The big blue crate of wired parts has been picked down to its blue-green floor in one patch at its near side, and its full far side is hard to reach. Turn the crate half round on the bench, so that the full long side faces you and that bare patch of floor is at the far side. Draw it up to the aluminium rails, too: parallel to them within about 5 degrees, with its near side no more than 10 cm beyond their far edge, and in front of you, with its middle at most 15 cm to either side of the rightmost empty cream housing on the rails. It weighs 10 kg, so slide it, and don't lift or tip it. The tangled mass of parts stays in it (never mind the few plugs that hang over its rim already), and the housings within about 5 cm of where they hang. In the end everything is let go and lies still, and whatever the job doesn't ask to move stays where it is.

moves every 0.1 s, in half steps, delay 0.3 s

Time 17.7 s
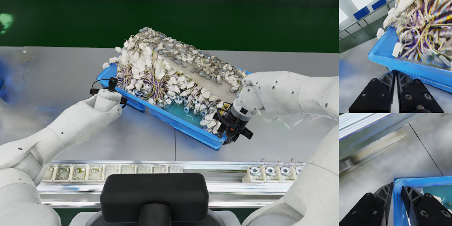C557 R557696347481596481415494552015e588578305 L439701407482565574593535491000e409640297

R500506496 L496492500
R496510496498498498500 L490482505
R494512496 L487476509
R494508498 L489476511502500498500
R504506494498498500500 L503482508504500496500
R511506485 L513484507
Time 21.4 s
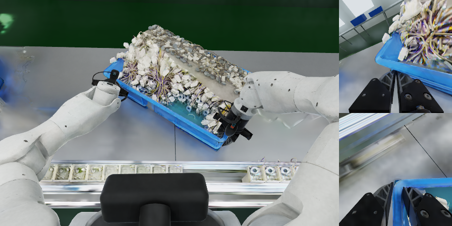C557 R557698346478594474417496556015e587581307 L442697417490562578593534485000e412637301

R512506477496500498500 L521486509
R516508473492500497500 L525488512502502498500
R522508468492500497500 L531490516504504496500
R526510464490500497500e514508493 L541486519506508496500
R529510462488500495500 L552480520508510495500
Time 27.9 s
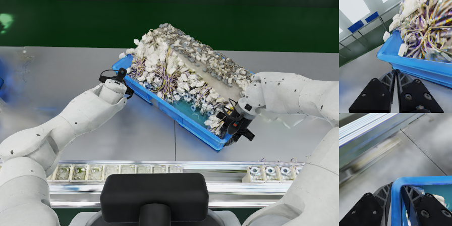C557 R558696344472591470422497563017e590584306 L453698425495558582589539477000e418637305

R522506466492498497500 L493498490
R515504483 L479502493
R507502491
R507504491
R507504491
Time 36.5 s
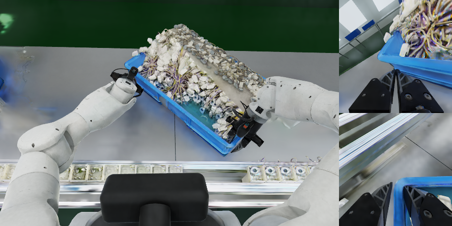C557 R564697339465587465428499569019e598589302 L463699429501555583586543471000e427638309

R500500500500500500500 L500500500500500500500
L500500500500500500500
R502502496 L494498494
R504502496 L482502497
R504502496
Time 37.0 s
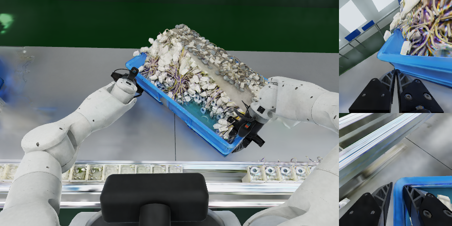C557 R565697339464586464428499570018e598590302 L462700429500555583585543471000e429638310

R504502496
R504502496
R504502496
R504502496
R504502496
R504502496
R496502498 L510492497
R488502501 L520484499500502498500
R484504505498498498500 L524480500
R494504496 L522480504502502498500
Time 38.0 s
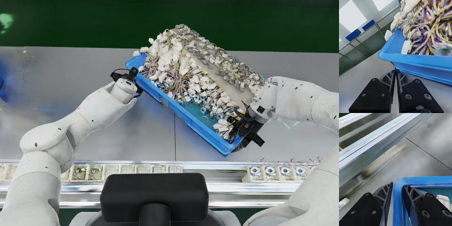C557 R564697339464586464428499570016e598590302 L461700429498556583585544472000e428638310

R499506486498498500500 L524484504504504496500
R501504486 L518488505
R503506484498498500500 L516490505
R505506480 L520488505502502498500
R507506481 L517490509
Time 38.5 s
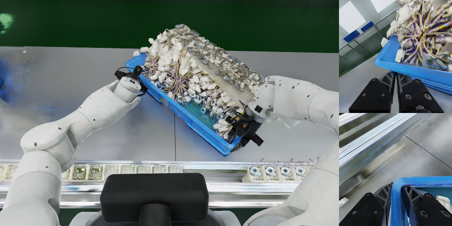C557 R564697339466587464428501569015e597590303 L466697429502555583586542470000e429637310

R511506481494498498500 L525488510504504498500
R515508481492496499500 L535486512504506496500
R519508481492496497500 L541482511506508496500
R521508481494496496500 L545478509506510496500
R523508480494496496500 L549478509506510494500
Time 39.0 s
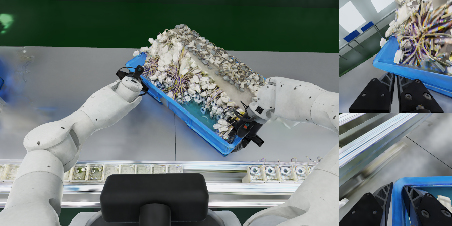C557 R564697339465587464428500569016e598590302 L467698429501556583585543470000e430637311

R527510480494498494500 L553478508506510494500
R529510480492498495500 L553476506506510494500
R529510480492498495500 L555476506506512494500
R531510480494496494500 L555476506508512493500
R531510480493496492500 L555476506508510493500
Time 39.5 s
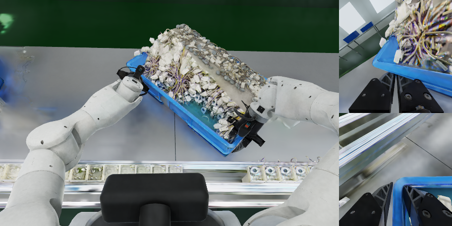C557 R565697339464586463428500569018e598590302 L468698430502555583585544470000e432637311

R531512482491498493500 L555476506506510494500
R533512482492498495500 L555476506506510494500
R533512482494496494500 L555476506506510494500
R533512482493498492500 L555476506505510492500
R535512482491498493500 L555476506507512491500
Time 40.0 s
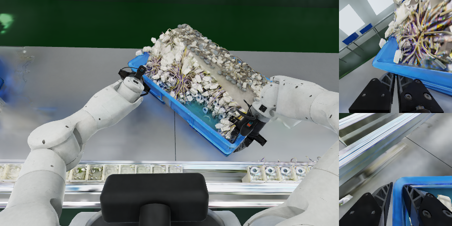C557 R567697339464585462428500569018e597591303 L470698431503554584584544468000e433637311

R535512482491498493500 L555476506508512493500
R535512484493498490500 L563472508508512493500e515494507
R537512483493498490500 L555476508508512493500
R535512482491496493500e506514498 L553476508506512494500
R533512484491496493500e506514498 L549476507506510494500
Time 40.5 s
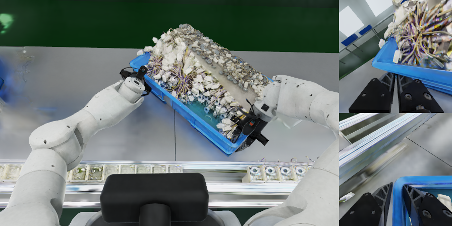C557 R568697340463584461428501569018e597592303 L472698431506553584583544467000e433637311

R529512482493498492500 L555472508506510494500e514496505
R531512484495500492500 L545476507506508494500
R533512486495500492500 L563466516507510491500e521494509
R535512487495498492500 L555468516506508494500e517494507
R500500500500500500500 L500500500500500500500
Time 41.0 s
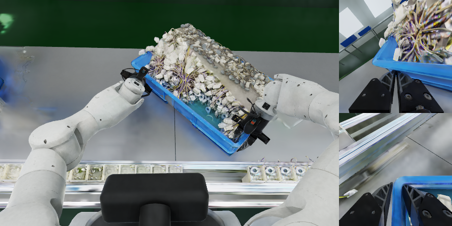C557 R570697340464584459427502569018e597594304 L474698431508553585583543465000e433637312

R500500500 L500500500
L504498502
R504502498
R504502498
R504502498 L502498502
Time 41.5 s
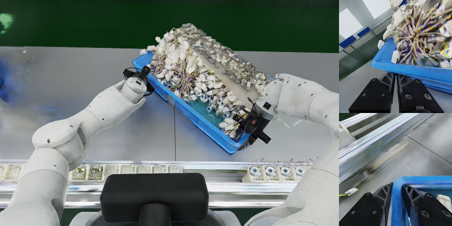C557 R570697341464584459428502569016e597594304 L476698431509553585583543465000e435637312

R504502498 L502498502
R504502498 L502496502
R504502498
R504502498
R504502498
R504502498
R496500498 L490498501
R492500501 L480500501
R488500505 L472502504
R484498507 L470504504
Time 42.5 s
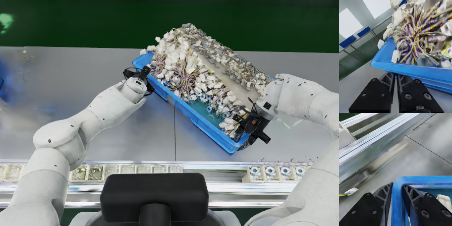C557 R570697341463584459428502569016e597594304 L475698432509553585583543465000e435637312

R488498507 L480504505
R496500498502500500500 L498498504
R503504488 L514494501
R503504484 L520492501500498500500
R505506482500500500500 L518492503502498498500
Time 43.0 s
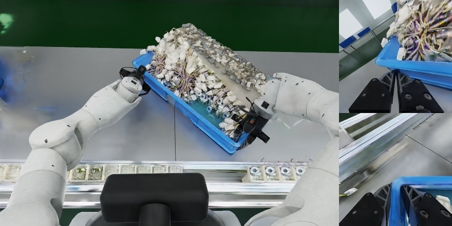C557 R570697341466584459427504569015e597594304 L472698433509552585583543465000e434637312

R508506477 L525492506502502498500
R510508471498500498500 L535490508
R512508475 L541488509504506498500e523496506
R516508473494500498500 L545488507504508498500
R518508469492500499500 L563484514506510498500e535494510
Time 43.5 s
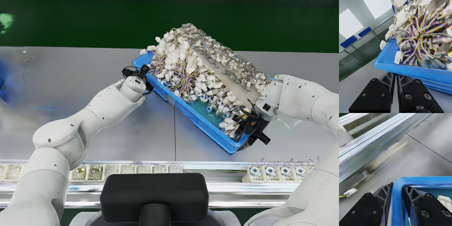C557 R570697341465586462428501570017e598593302 L474697433508552585583543466000e435637312

R522510466492498497500 L571480511508512495500e537494509
R524510470492496497500 L577484509506514496500e539494509
R526510468490496497500 L567484513506512496500
R529512462488498495500e506508496 L589478518508516493500e555492512
R530510466488498495500 L597476515508518493500e555490512
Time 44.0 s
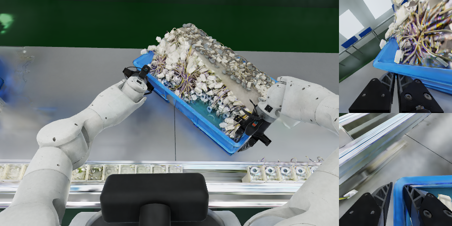C557 R571697340463585464430500571019e600593301 L474698433507552585582546466000e438637313

R528510466490496495500 L603474513506518494500e557490512
R524512466490496495500 L640470526509524491500e589486518
R526512466488496495500 L595476511506516496500
R524512468488496495500 L628472519509522491500e581488514
R528512468490494495500 L625470511507520491500e569488509
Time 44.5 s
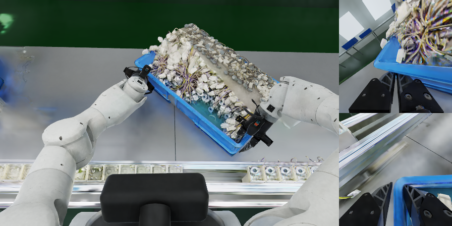C557 R572697339462584462431501572019e600594301 L473699434506551586581547466000e441637313

R528512468490496495500 L630472519507522491500e587486512
R530512470490496495500 L605476509504516496500
R524514472490496495500 L617474512505520492500e575486507
R526514472490496495500 L595478505506514494500
R524512474490496495500 L629472511505520492500e587486506
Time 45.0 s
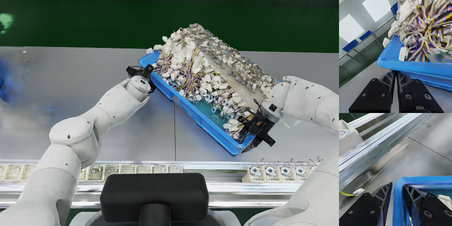C557 R574696339461583460431502572020e600594301 L479699438508549587580548465000e446636314

R526512474488496495500 L594478501504516494500
R500500500500500500500 L500500500500500500500
R500500500500500500500 L500500500
R502500498 L520500501
R504500496
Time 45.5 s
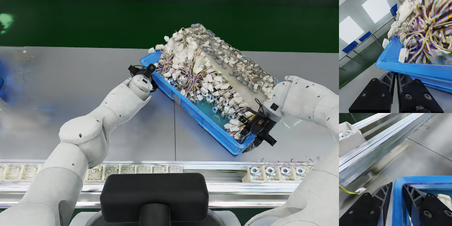C557 R574696339460582458431503572018e599596302 L476699439506549587580550466000e450636314

R504500496 L492502501
R504502496 L494500500
R504502496 L494500500
R504500496 L494500500e497482508
R504500496 L496502500e501462518
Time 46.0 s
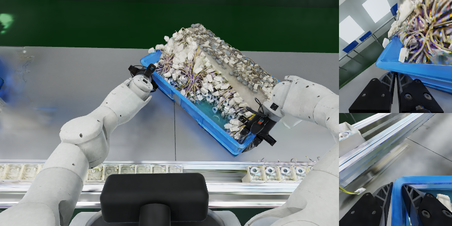C557 R574696339459581458431503573017e599596302 L479699439508549587580549465000e451635315

R504502496 L494496504502504506500e511454519
R504502496 L492490507505504508500e521452519
R504500496 L489476513506502506500e533448518
R504500496 L485472515509500507500e547450513
R504502496 L481472517509500507500e559458508
R504502496 L475468522509500507500e568466501
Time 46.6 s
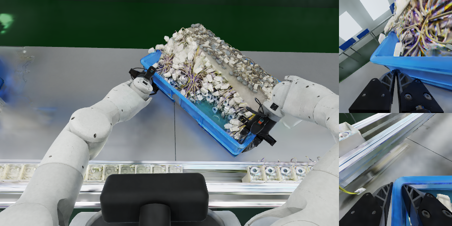C557 R574696339459581458431503573017e599596302 L481702437509552585581546464000e453630317

R504500496 L470460526511498507500e554474500
R504500496 L470450532513498507500e540480499
R504502496 L472444536515498507500e526484500
R504502496 L476450532515500507500
R504500496 L482460525510498505500
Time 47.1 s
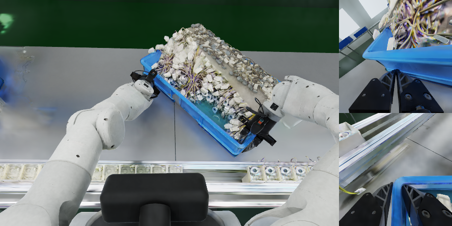C557 R574696339459581458431503573017e599596302 L482706434510554584581544462000e460625318

R504500496 L483466521508496501500
R504502496 L487464521510498499500
R504502496 L485466521508498499500
R504500496 L483466521508496501500
R504500496 L489474515506498502500
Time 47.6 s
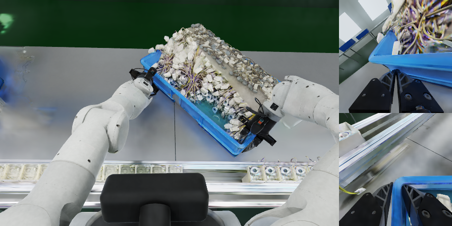C557 R574696339459581458431503573017e599596302 L481703436509552585579548462000e463624318

R504502496 L494486506
R504502496 L496494504
R504500496 L498496502
R504500496
R504502496
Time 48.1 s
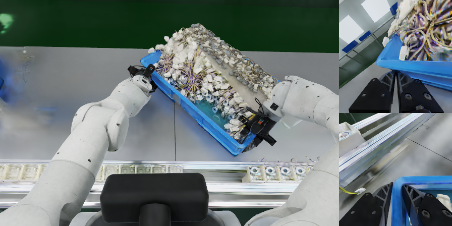C557 R574696339459581458431503573017e599596302 L479699439508549587579549465000e463623318

R504502496
R504500496
R504500496
R504502496
R504502496
R504500496 L493496492
R504500496 L489492485
R504502496 L475478454498494494500
R504502496 L467468424495490486500
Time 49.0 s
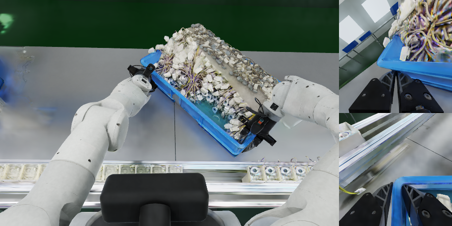C557 R574696339459581458431503573017e599596302 L478699438508549587579549465000e463618319

R504500496 L498474416484476467500
R504500496 L537484421478464449500
R504502496 L565488431482462439500e450448504
R504502496 L566492435486462437500e432472505
R504500496 L568494437489462435500
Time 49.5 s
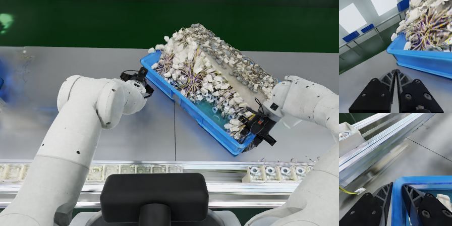C557 R574696339459581458431503573017e599596302 L475694423505554584591532474000e462599321

R504500496 L570496437494462436500
R504502496 L562498442498466442500
R504502496 L558502444500470446500e442548504
R504500496 L541506459501480464500e448552504
R504500496 L524508474498488478500
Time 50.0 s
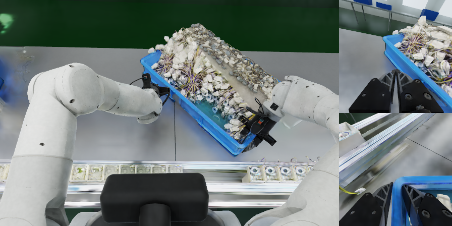C557 R574696339459581458431503573017e599596302 L491692408507557582597476508000e451593321

R504502496 L511504489499496490500
R504502496 L504502498
R504500496
R504500496
R504500496
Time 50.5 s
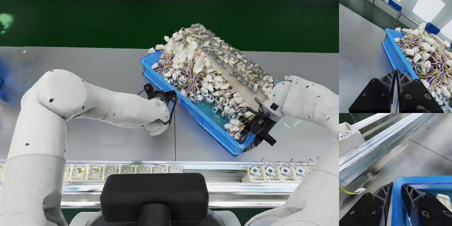C557 R574696339459581458431503573017e599596302 L498692401509554584587455519000e443600322

R504502496
R504502496
R504500496
R504500496 L502502504
R504502496 L505504508
R504502496 L513508517
R504500496 L520512525e502538500
R504500496 L520512529e500546500
R504502496 L514516525
R504502496 L512512521
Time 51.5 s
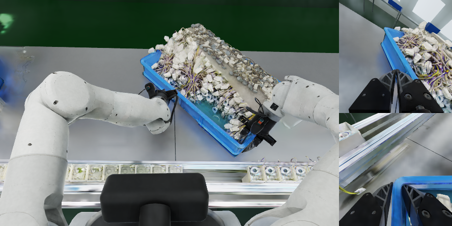C557 R574696339459581458431503573017e599596302 L500693404510553584587455519000e444602322

R504500496 L513508515
R504500496 L509506509e498524498
R504500496 L504504506e492522497
R504502496 L500506500
R504502496
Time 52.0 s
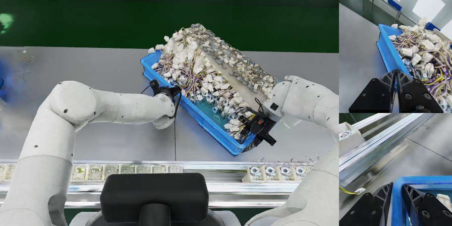C557 R574696339459581458431503573017e599596302 L504695409510553584587455518000e446610322

R504500496
R504500496
R504502496
R504502496
R504500496
R504500496
R492502503 L500500500
R485504509 L502500502
R481504513 L504500504
R478502508 L508494505
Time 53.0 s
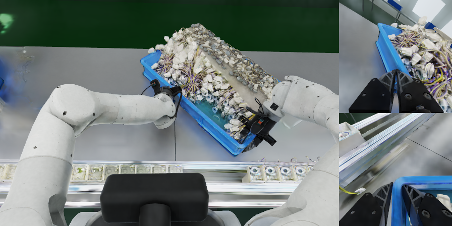C557 R574696339460581458431503572017e599596302 L503696410510554584587454519000e446612322

R474500502 L512488505498500500500
R472498498 L515486507498502500500
R468498496 L513484511
R459498493500502504500 L511486513502504502500e500506500
R451498491 L513482517504506502500e500506500
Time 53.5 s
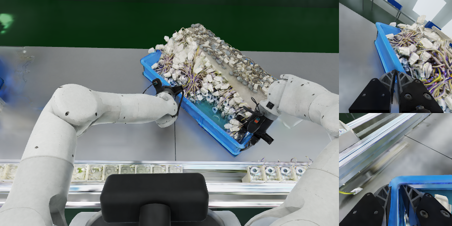C557 R573697340463582457431506572014e597596304 L506695410510555583587455520000e447612322

R445498488499502508500e492488505 L515482519504504498500
R445496488499502508500e492486505 L519476521506506496500
R408500480499506512500e492482505 L522478525506508498500
R435494483498502506500 L532470530508512497500
R431498485499504508500e494488502 L545466537510516495500e516500501
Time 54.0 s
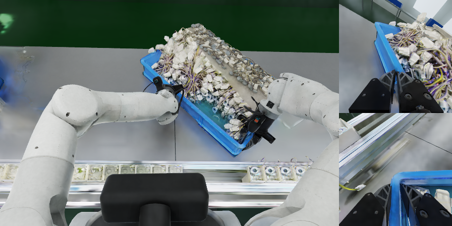C557 R572698340464584459434508575014e597595304 L504696411508557582588458520000e447613322

R430494481499500510500e492486505 L545464543510516495500e520502501
R420496480499502508500e492486505 L543462547512516497500e522502500
R500500500500500500500 L500500500500500500500
R500500500500500500500 L500500500500500500500
R510496503 L517486513504504498500
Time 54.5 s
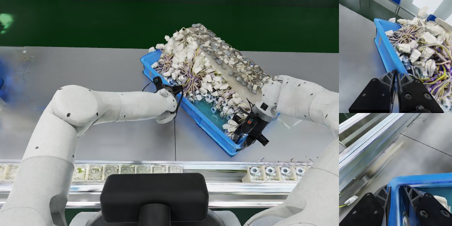C557 R574696341465585461436509577015e597593304 L505698411511559580590460518000e447613322

R511496509 L508490501
R513500507 L502498496
R513500507 L498496502
R506500504 L496498502
R504502500
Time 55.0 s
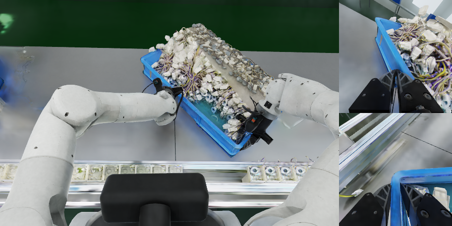C557 R574697341465585460436509576015e597593304 L505698409511559580590460518000e446613322

hold
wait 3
R492502497 L494496504
R484502495 L491490509
R475500494500498502500 L489488513502500500500
R482500497 L495490510
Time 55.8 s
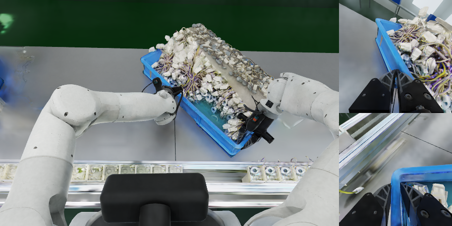C557 R574697342465585461436509577015e597593304 L504698410510559580590460518000e446612322

R484500499500498504500 L507490508502500498500
R482498497 L515486507504500498500
R480500495500500506500 L519486507
R480498497 L519486507504500498500
R476498498 L517486513504502498500
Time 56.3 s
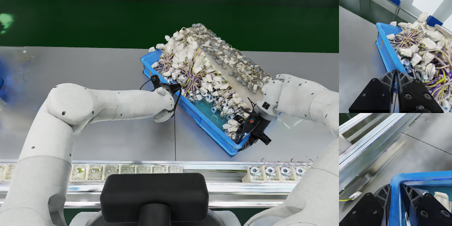C557 R571697340465584459435510576015e597593304 L503695412511558581590459518000e445612322

R468498494 L519486517506504498500
R468498494500502506500 L523482516506506498500
R461498491499502508500 L534478526508510497500e518506499
R455498485499502508500 L536478528510510497500e518508499
R449498484499502508500 L545476535510512497500e526510500
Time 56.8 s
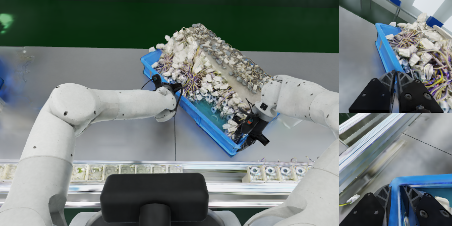C557 R570697340466585461436510576013e597592303 L504695412510558581590459518000e447612322

R459498483497502508500e492490505 L540478527508510495500
R438500476497504510500e490486505 L539476517508510495500
R442496476497500508500 L539478515508512495500
R426498469495502510500e492488505 L539478515510514495500
R415500464495504510500e490484505 L539480513508514497500
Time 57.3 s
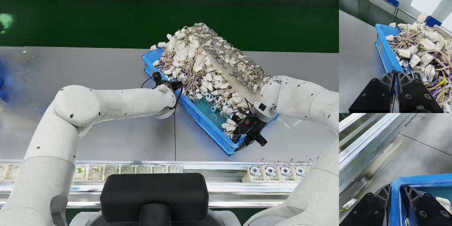C557 R568697340464586463439509579014e597591303 L504695416511557581591461516000e448613322

R427496465495500508500 L539482511506514498500
R411498454493502511500e490486505 L543482509506514498500
R427494463493500511500e488486507 L555480514508518497500e522504498
R398498447491502513500e486482507 L570478521508522497500e532508498
R425494461495498508500 L557482516506516498500
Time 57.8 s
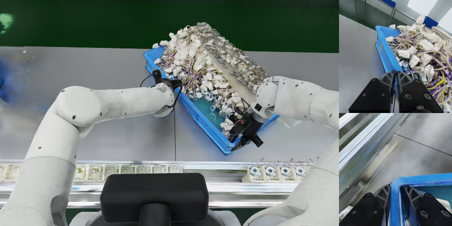C557 R566697341464587466444510582015e597589303 L504695418512556582591461513000e449614321

R441498462492500507500 L592474526510526497500e546514497
R443496466494502506500 L592476528510526497500e548516497
R437498460493502509500e490492505 L600474527510526497500e556518496
R500500500500500500500 L500500500500500500500
R500500500500500500500 L500500500500500500500
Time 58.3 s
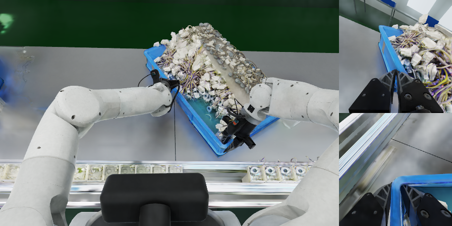C557 R557697339462587467448510585015e596587303 L502696420513556582593464510000e448613321

R506502498 L481506489498494500500
R506502500 L481506493
R504502500
R504502500
R504502500
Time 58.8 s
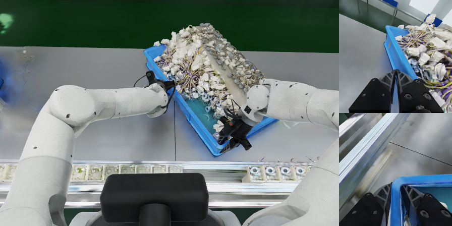C557 R554697338460586467449509586015e596587303 L496697418510557581593465514000e445613321

R504502500
R494502504 L507498508500502498500
R485502509498498500500 L515494515
R487502509 L515494515502502498500
R486500501 L522494504502504498500
R487500491500498504500 L524494498502504498500
R483498485 L528490500502506498500
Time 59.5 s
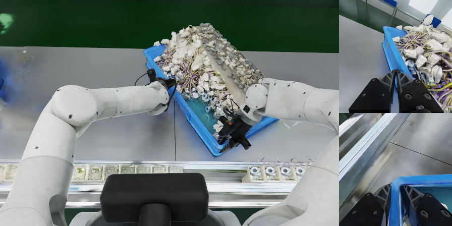C557 R554697338461586466448510585015e595587304 L499696420511557581592464512000e447613321

R477498482 L526490502502506500500
R470498478496498504500 L532490504504510500500
R464498474494498506500 L538488505506512498500
R460498473494498506500 L542486503506514496500
R454498469494500506500 L561482510508518495500e522504498
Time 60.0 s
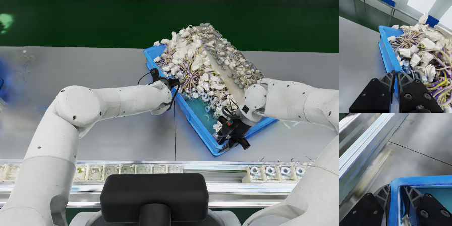C557 R554697338462587468449510585015e595587304 L501695420512557581593464511000e448613321

R450496467493500509500 L565480513508518495500e526506498
R443494464493500509500e488492507 L581478512510524495500e532508498
R448496470495500508500e488492507 L571480509508520495500
R453496465493498509500 L603474511512528493500e540510497
R460496467492500507500 L613474512514532493500e544514497
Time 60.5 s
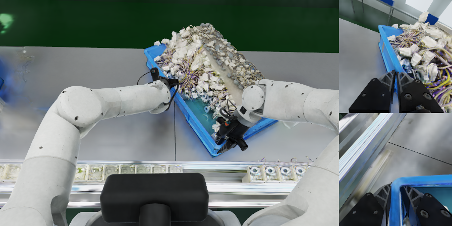C557 R550697338461587469453510588015e595586304 L499697421512558581594467510000e449614321

R455496465492500507500 L621474514514534493500e550516496
R451496463492500507500 L635472515514536495500e560520494
R451496463492500505500 L639476508512536495500e564520494
R500500500500500500500 L500500500500500500500
R500500500500500500500 L500500500500500500500
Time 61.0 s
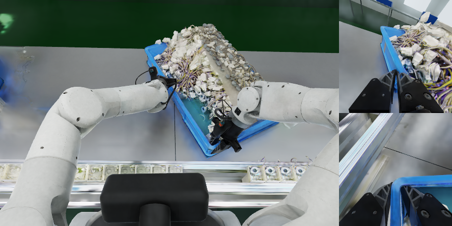C557 R546697337460587471456510589016e594585304 L499697423513557581595469506000e449614321

R498502498 L473508488496492500500
R498502498 L470506496498494502500
R498502498
R498502498
R498502498
